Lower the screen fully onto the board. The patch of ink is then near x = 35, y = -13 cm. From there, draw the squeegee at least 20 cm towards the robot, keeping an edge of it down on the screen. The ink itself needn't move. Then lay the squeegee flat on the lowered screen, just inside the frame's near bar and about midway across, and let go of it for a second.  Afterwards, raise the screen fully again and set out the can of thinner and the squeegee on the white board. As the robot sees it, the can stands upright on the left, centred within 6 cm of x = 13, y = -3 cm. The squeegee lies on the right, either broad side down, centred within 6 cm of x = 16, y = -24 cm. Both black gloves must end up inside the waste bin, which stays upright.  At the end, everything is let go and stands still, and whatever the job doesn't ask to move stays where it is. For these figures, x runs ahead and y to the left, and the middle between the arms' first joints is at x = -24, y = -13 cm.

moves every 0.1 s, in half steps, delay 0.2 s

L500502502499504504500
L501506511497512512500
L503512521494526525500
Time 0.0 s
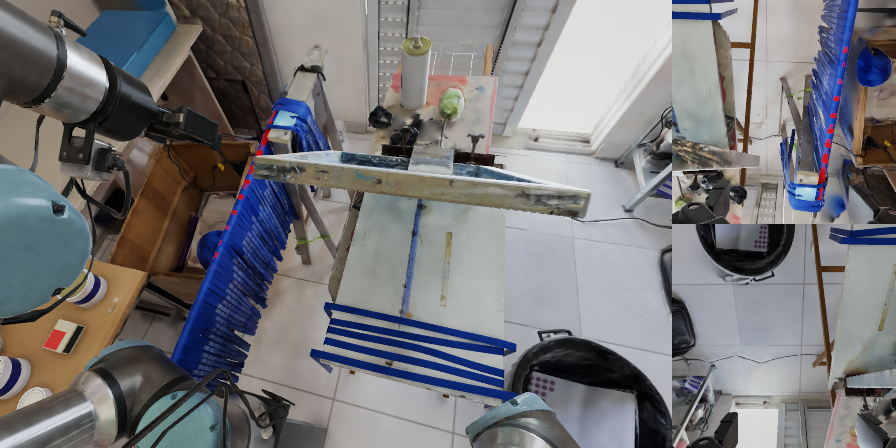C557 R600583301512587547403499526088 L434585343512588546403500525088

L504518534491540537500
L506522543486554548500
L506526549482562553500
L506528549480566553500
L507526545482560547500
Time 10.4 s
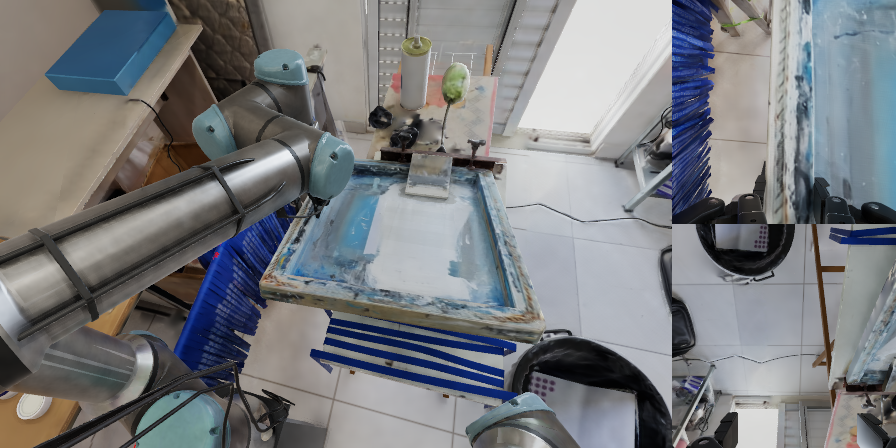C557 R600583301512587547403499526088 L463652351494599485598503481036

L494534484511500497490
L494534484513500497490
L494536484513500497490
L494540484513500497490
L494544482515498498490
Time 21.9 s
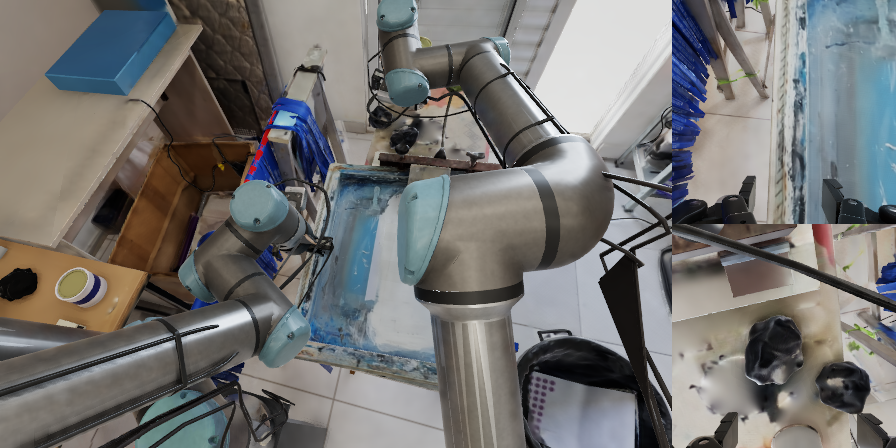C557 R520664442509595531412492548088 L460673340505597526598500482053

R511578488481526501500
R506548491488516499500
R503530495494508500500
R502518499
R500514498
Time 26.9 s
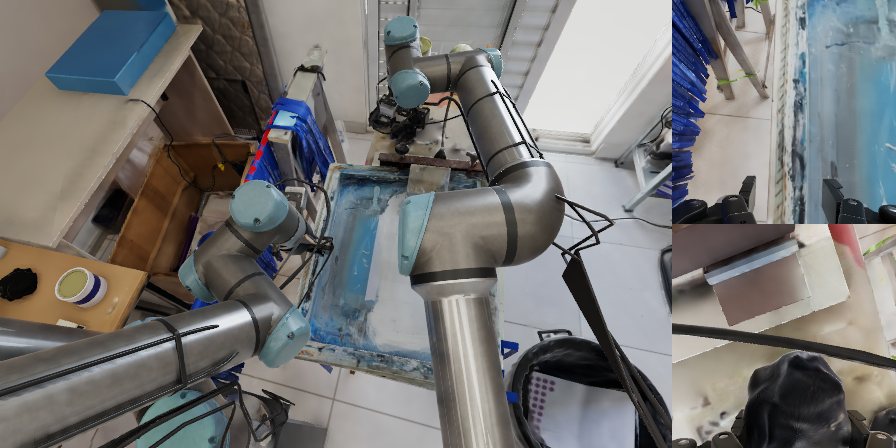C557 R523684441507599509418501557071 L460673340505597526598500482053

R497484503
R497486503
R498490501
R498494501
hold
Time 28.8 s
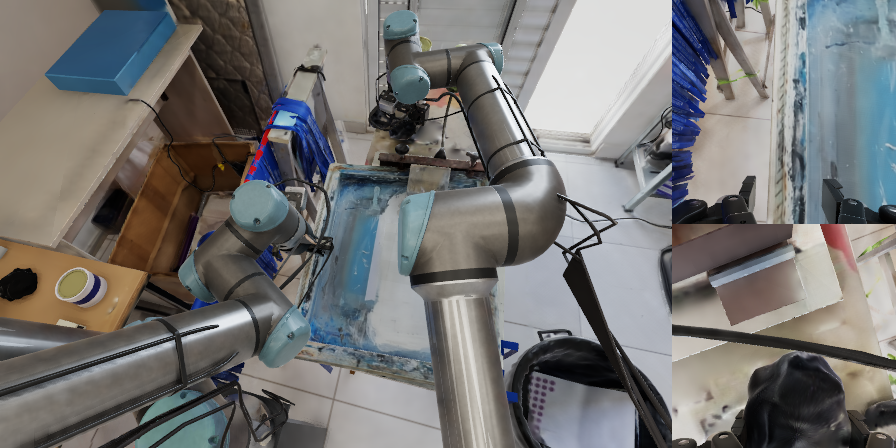C557 R523681441507599510418500557071 L460673340505597526598500482053

R544290398500476492490
R550268368499472489490
R541320389498478491490
R539332380498480491490
R536356383498482493490
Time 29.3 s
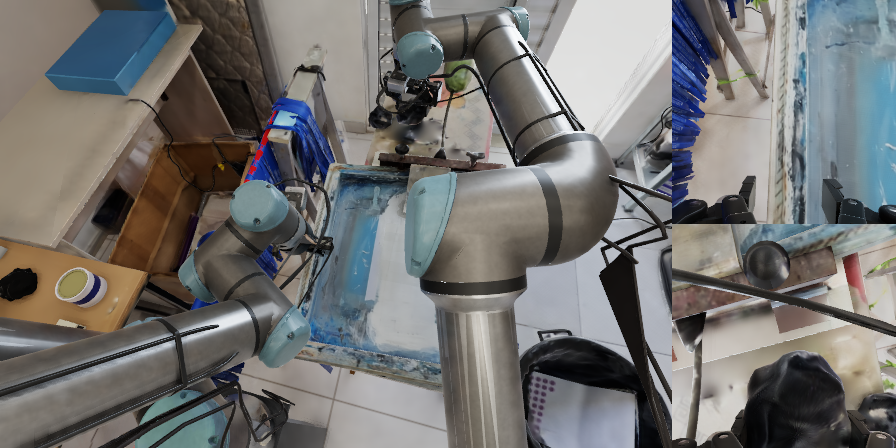C557 R528656430509599511413503549071 L460673340505597526598500482053

R530384398498484493490
R523420425499488496490
R514452452499494498490
R509476473
R505490487
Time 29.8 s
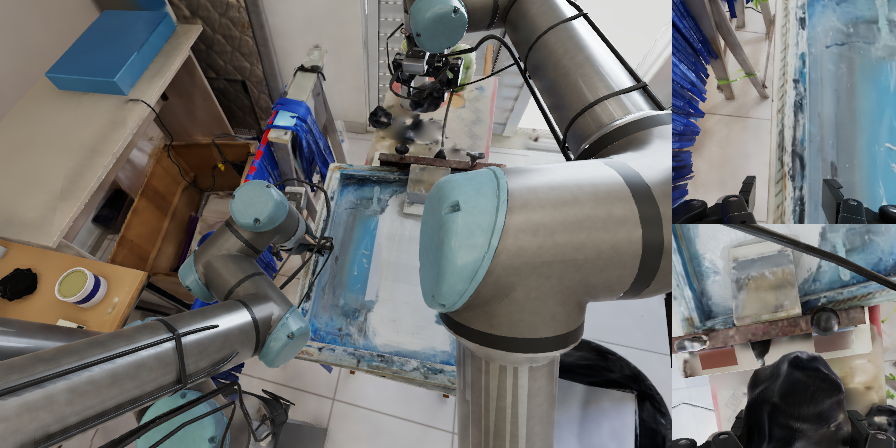C557 R532635414512599511409507540071 L460673340505597526598500482053

R503496495
R503500497
hold
hold
R510504501
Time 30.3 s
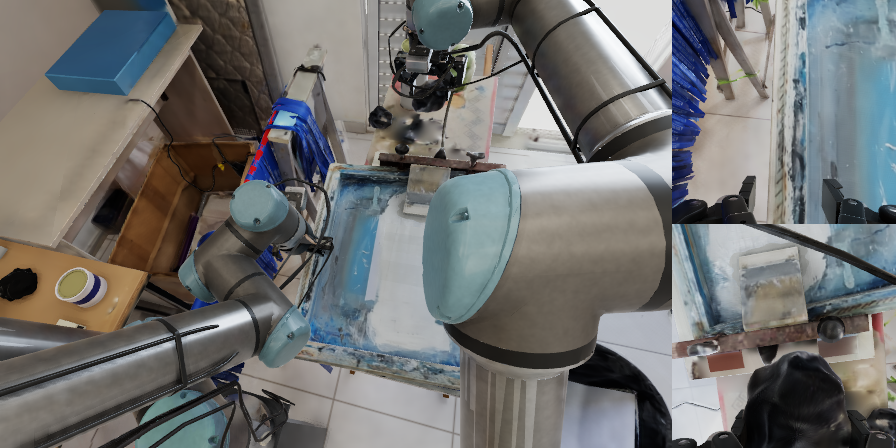C557 R533633411512599511409507540071 L460673340505597526598500482053

R531514500
R566530498498498500490
R611550493498496500490
R659572485496494499490
R704592469494494500490
R745612446492494500490
R698592453494496500490
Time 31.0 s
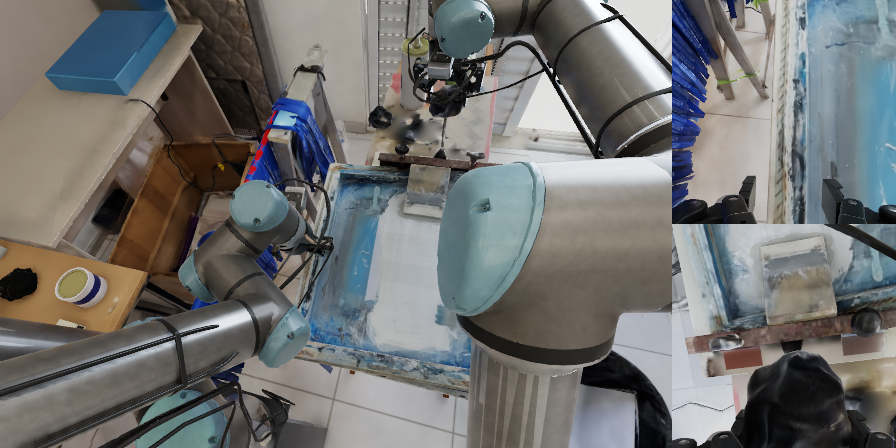C557 R545639410512599509408508538071 L460673340505597526598500482053

R720604428494494500490
R738616399493494502490
R693594413496494501490
R719612378493494502490
R658582404496494501490
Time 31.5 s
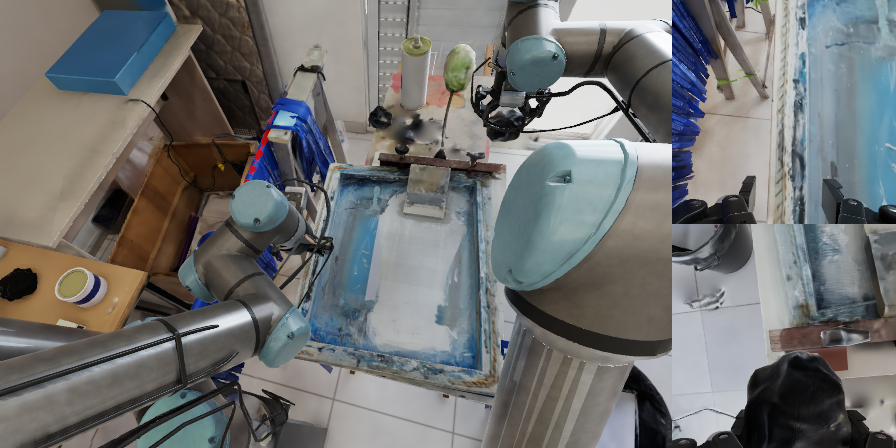C557 R579655401512599506407509535071 L460673340505597526598500482053

R685602365493494502490
R704620321493492504490
R667598346495494503490
R678614304495492505490
R625582350497494503490
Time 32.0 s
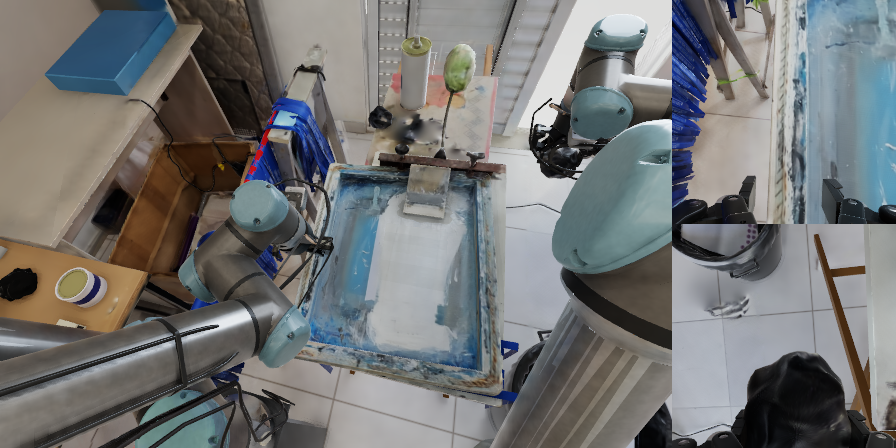C557 R609670383511599503406509532071 L460673340505597526598500482053

R632596304497494505490
R631608261495492505490
R603588299497494505490
R593596262497492505490
R571596237497492505490
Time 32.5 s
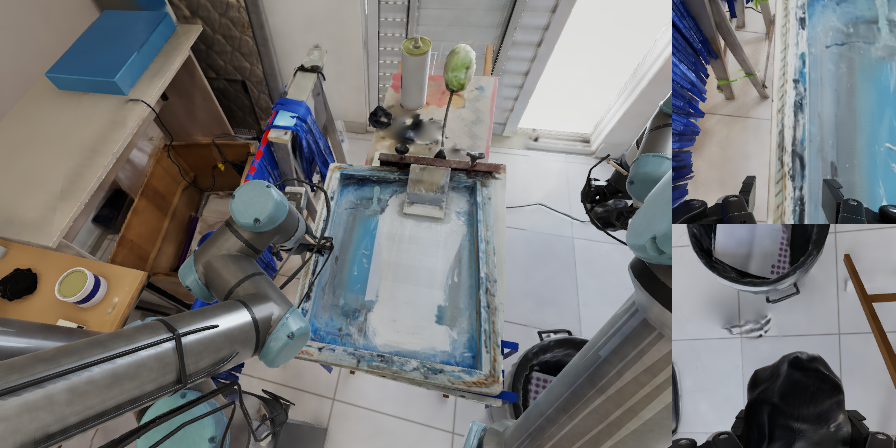C557 R631685354508600500404508528071 L460673340505597526598500482053

R548576287499494506490
R529578264499492506490
R503574253499492506490
R496558305499494504490
R476556294499492504490
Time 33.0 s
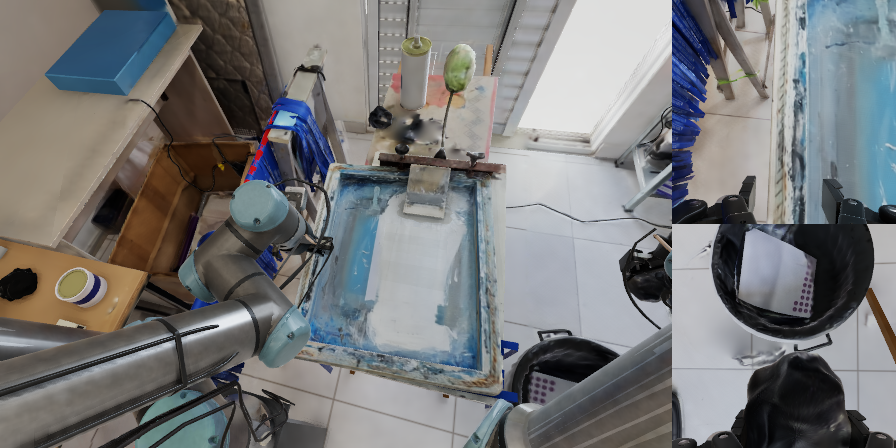C557 R642698319505600499403505525071 L460673340505597526598500482053

R455550295501492504490
R434546289500492506490
R418540296502492507490
R406532317503492505490
R405524346503494505490
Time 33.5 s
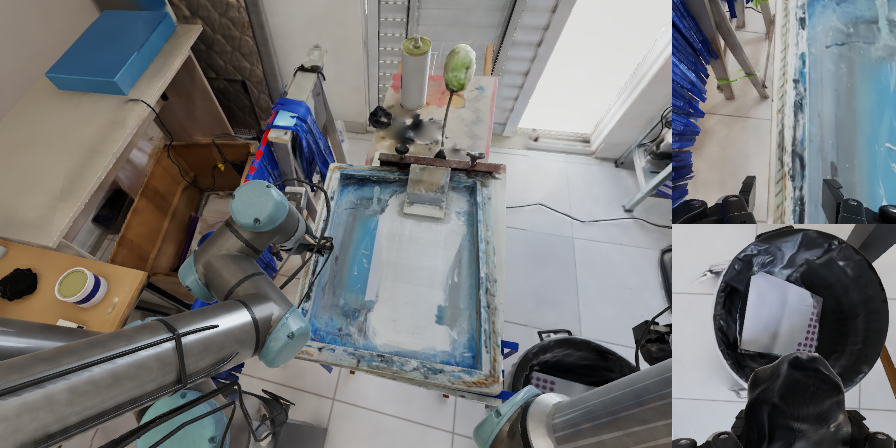C557 R638707286503600499402503521071 L460673340505597526598500482053

R412516376501494502490
R425510407
R444506436
R462502462
R479502478
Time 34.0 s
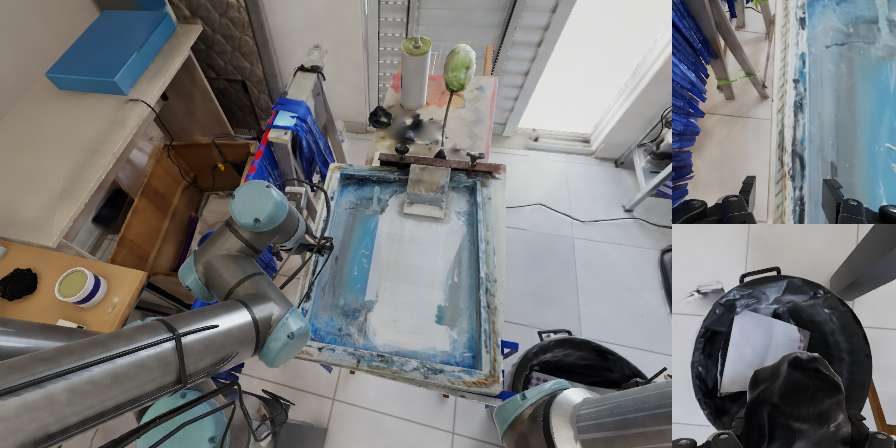C557 R625711263500600500402500518071 L460673340505597526598500482053

R490500489
R497500497
hold
hold
hold
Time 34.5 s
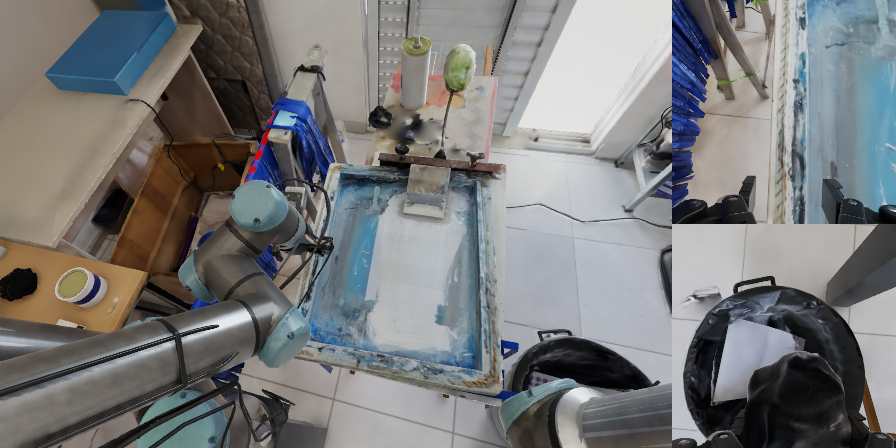C557 R621711259500600500401500517071 L460673340505597526598500482053

R505504503
R515510506
R531524514
R552542523
R570564534499500498490
R586588544
R594614553497500495490
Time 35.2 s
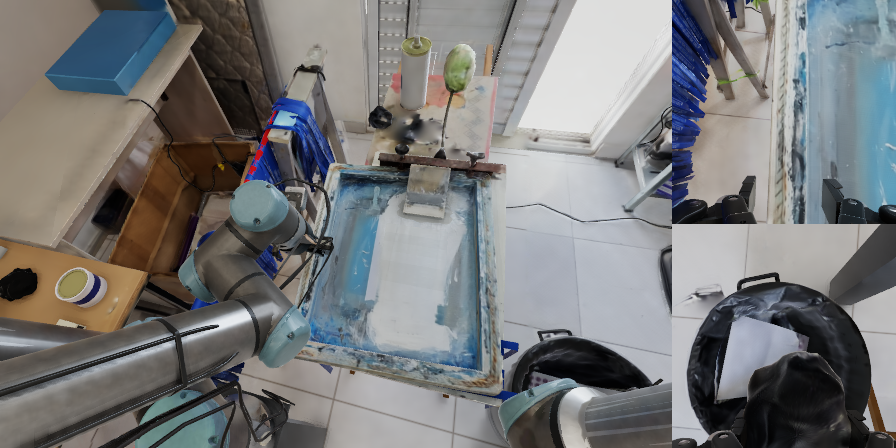C557 R625713261501600500401501517071 L460673340505597526598500482053

R596644561497500495490
R592674567498500493490
R581702572496500493490
R564728572496500493490
R540750570496500491490
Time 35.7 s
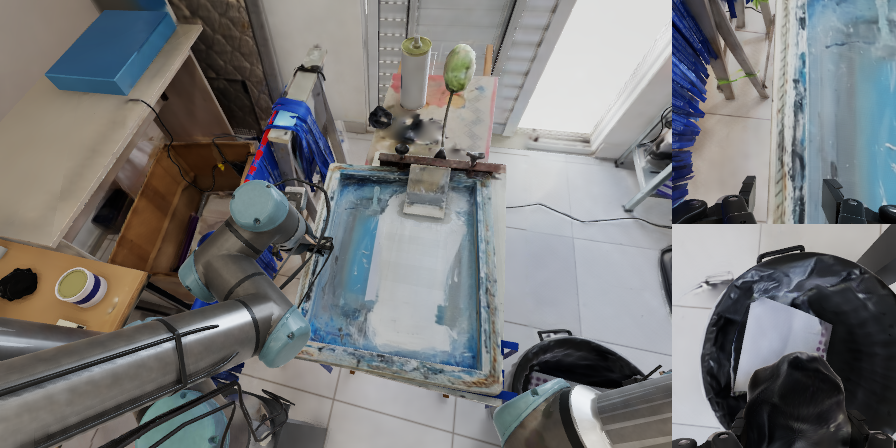C557 R639731269503600499402503517071 L460673340505597526598500482053

R522698551498498493490
R501710546498498493490
R480718538500500494490
R459738533500500494490
R438748524500500494490
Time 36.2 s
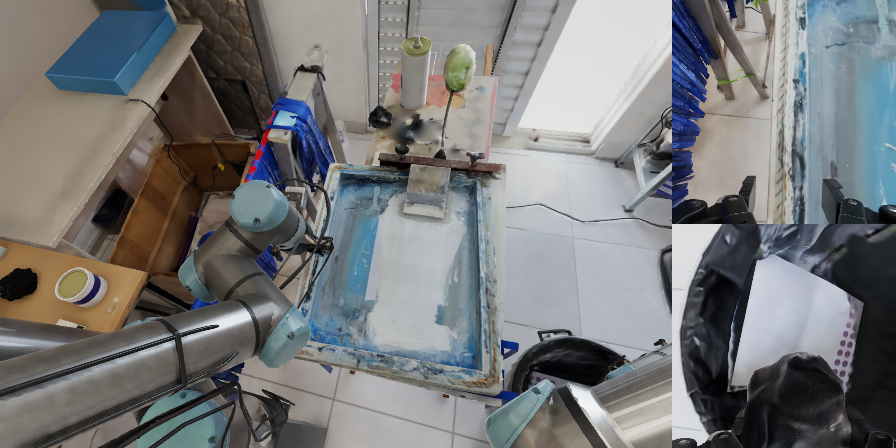C557 R646763278507600497402508517071 L460673340505597526598500482053

R443694514
R431686505499500496490
R422674497499500496490
R416670491
R413658486499500496490
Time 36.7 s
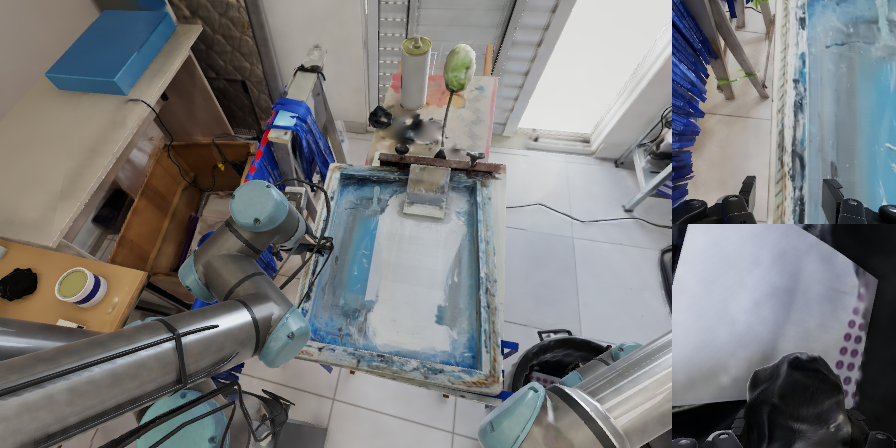C557 R639795282511599497402511517071 L460673340505597526598500482053

R421632484
R438598484
R455564489
R473538491
R485520494
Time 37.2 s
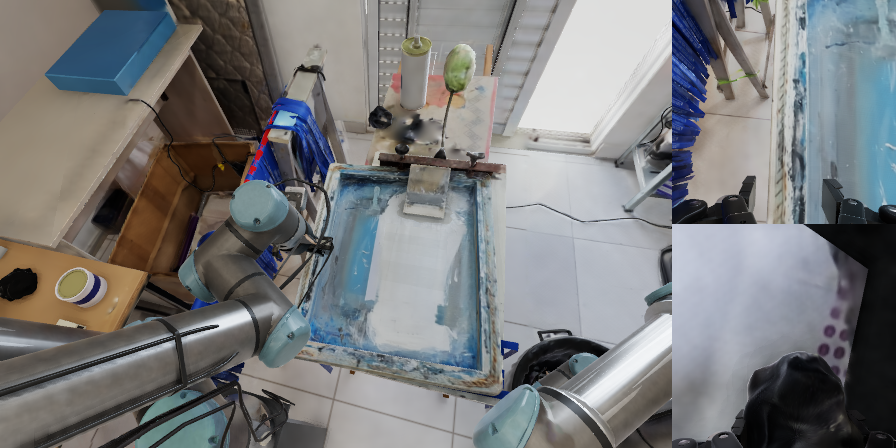C557 R628816281513599497402513517071 L460673340505597526598500482053

R490512498
R494506499
R494504499
R496504499
hold
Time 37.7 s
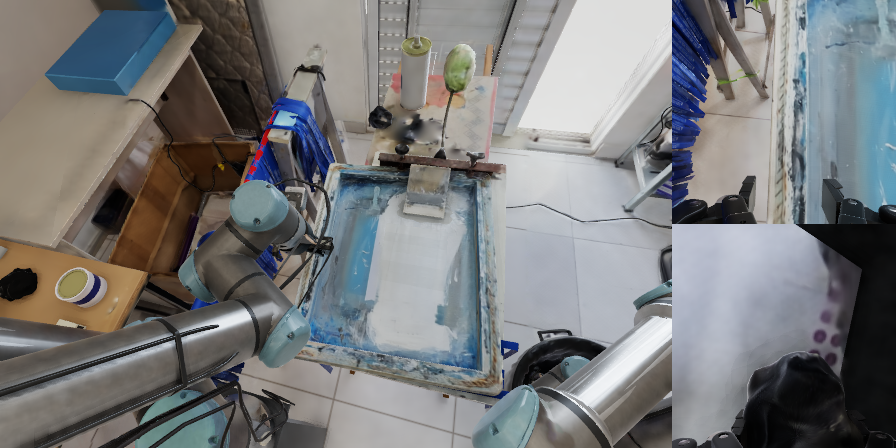C557 R625820280513599497402513517071 L460673340505597526598500482053

hold
hold
hold
R500498500500500498517
R500498500500500498517
R500498500500500498517
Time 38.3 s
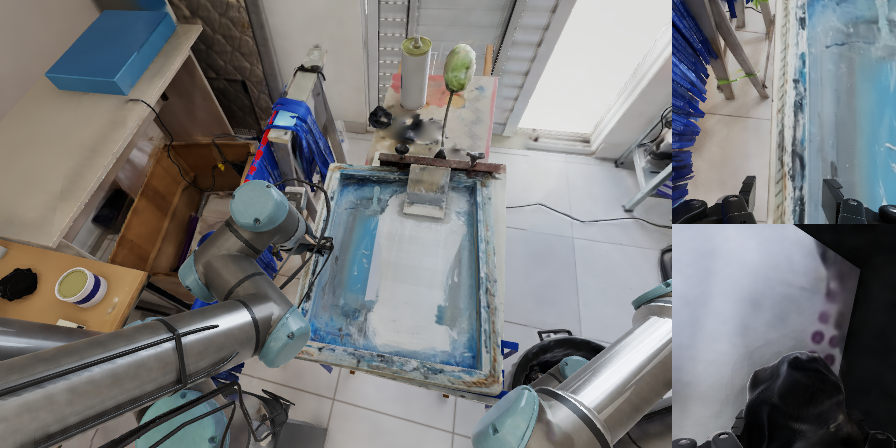C557 R625820280513599497402513517071 L460673340505597526598500482053

R500498500500500500517
R500500500500500500517
hold
hold
hold
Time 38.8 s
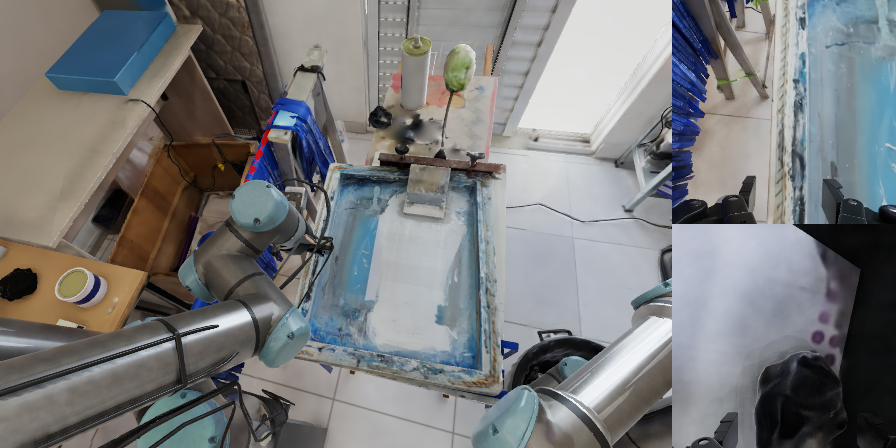C557 R625820280513599497402514517088 L460673340505597526598500482053

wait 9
R504494501
R516476504
R533450508
R555414512500500502500
R573378514499500504500
R584342511499500506500
R589310506500500506500
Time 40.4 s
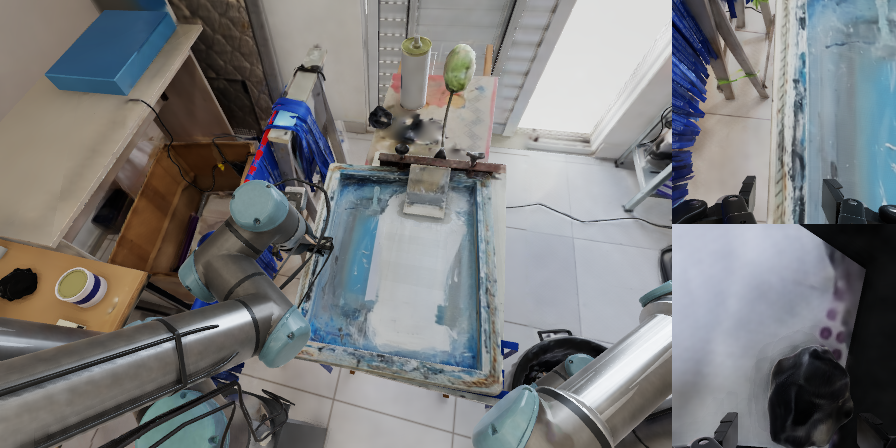C557 R628815281513599497402513516088 L460673340505597526598500482053

R587280497500500508500
R578256487500500508500
R555308485500500506500
R541296475500500506500
R524286463502500507500
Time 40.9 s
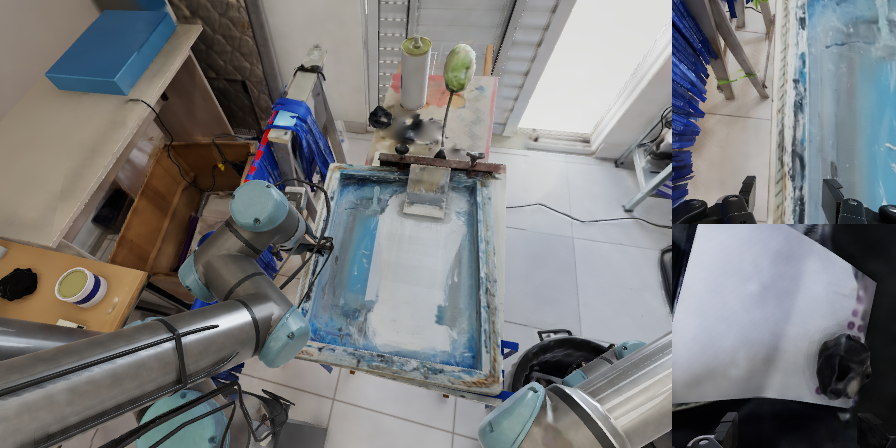C557 R641787282509599497402510516088 L460673340505597526598500482053

R506266452502500507500
R484254440502500507500
R459256432502500507500
R438270427502500509500
R418290426502500507500
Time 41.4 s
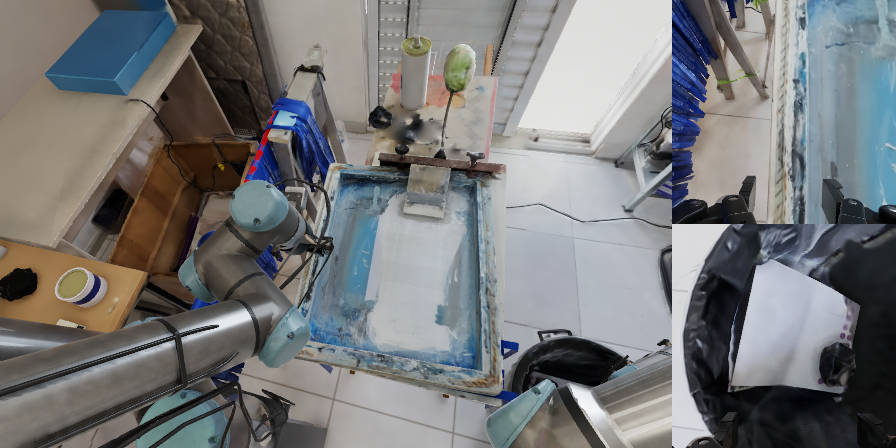C557 R645753276506600497402506516088 L460673340505597526598500482053

R405316428504500507500
R397344433504500507500
R397374441502500507500
R403400451
R417426460
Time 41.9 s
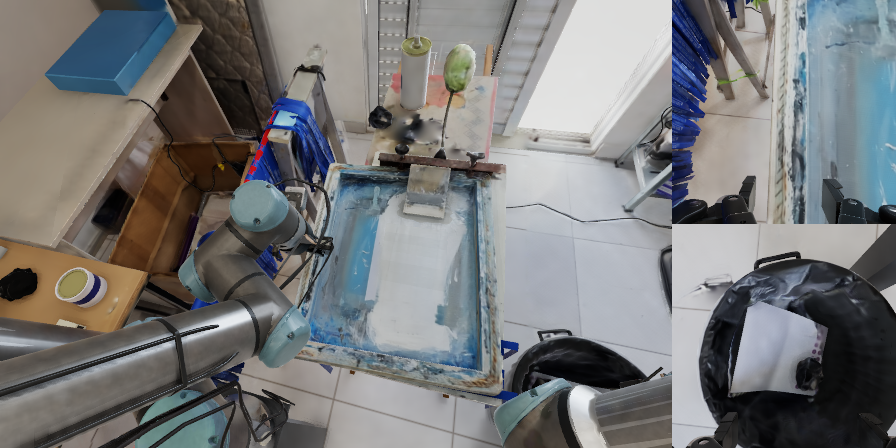C557 R634722265502600499401502516088 L460673340505597526598500482053

R439450472501500502500
R459470481
R476484490
R487492495
R495496497
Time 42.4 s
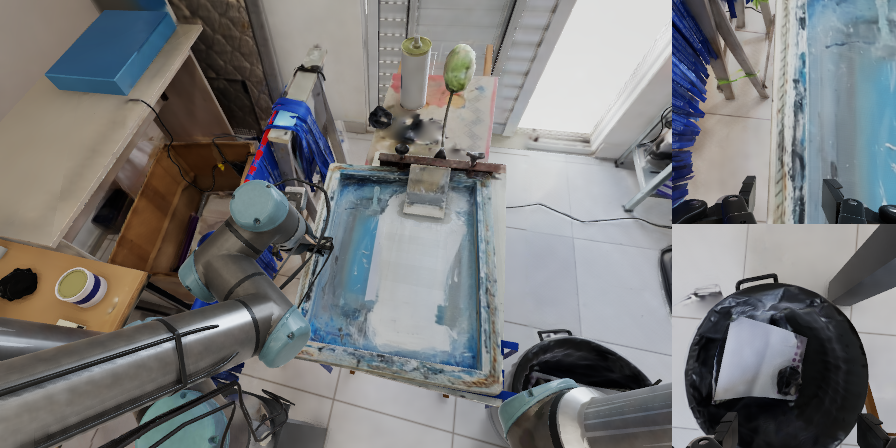C557 R622712260500600500401500516088 L460673340505597526598500482053

R497498497
R498498500
hold
hold
hold
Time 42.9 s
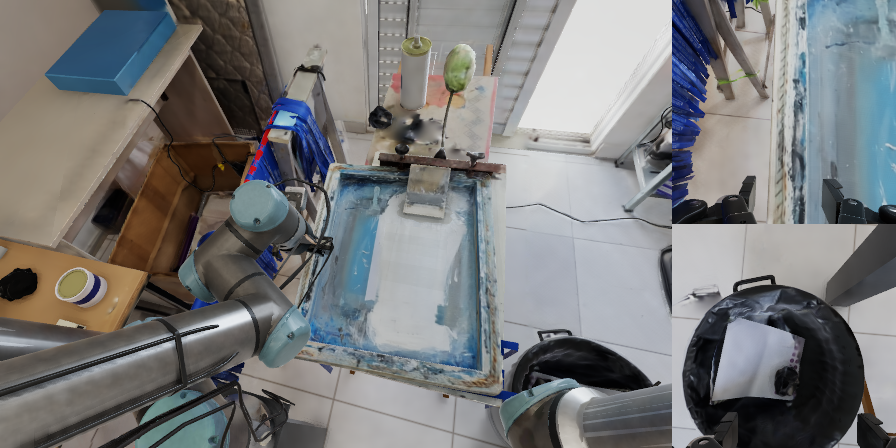C557 R621711259500600500401500516088 L460673340505597526598500482053

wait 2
R505500505
R513496522500496498500
R525490550501490494500
R537484584502482492500
R543474624503476488500
R542462669504468484500
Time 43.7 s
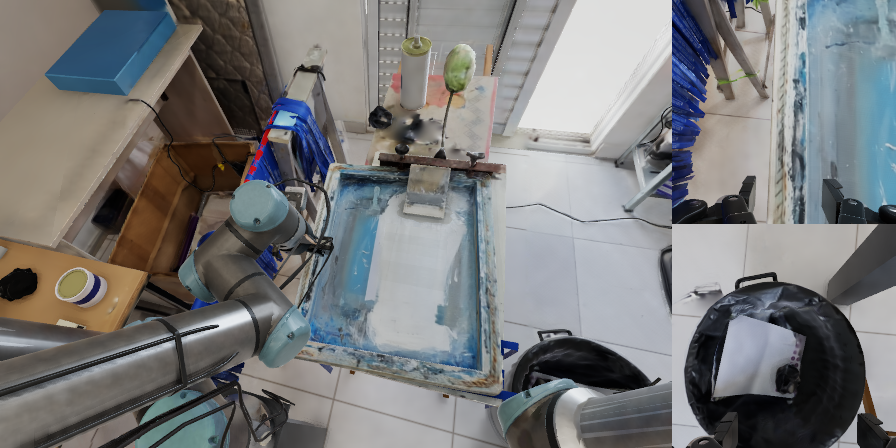C557 R622710262501600500401501515088 L460673340505597526598500482053

R530446714506462483500
R508430760509458482500
R498442712508466485500
R468428740510462486500
R431412765514460485500
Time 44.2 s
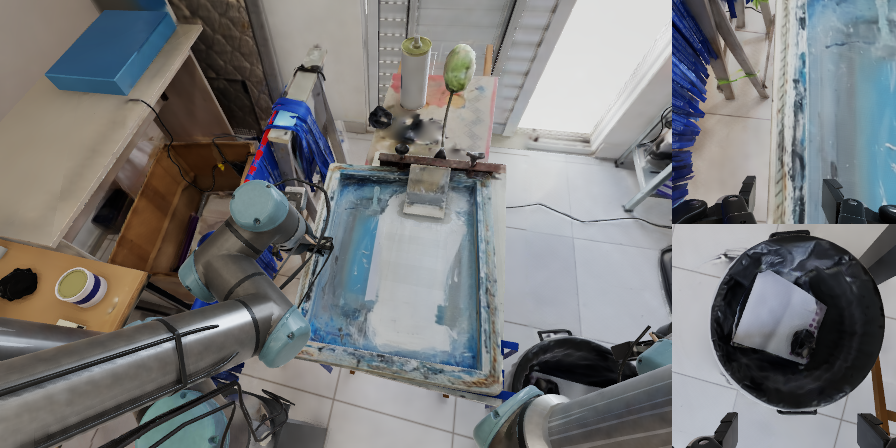C557 R628704288508600504400508499088 L460673340505597526598500482053

R435428715511468488500
R392408747515462489500
R411430682510472492500
R365410713515466491500
R389430660510474494500
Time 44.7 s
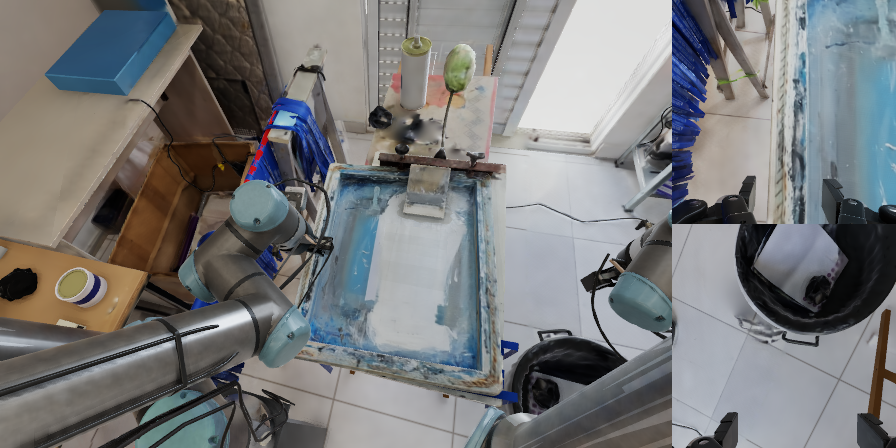C557 R620692323514598512403516481088 L460673340505597526598500482053

R338406690514468493500
R369428642511476497500
R315404668516470496500
R353426626511478499500
R301404643515472498500
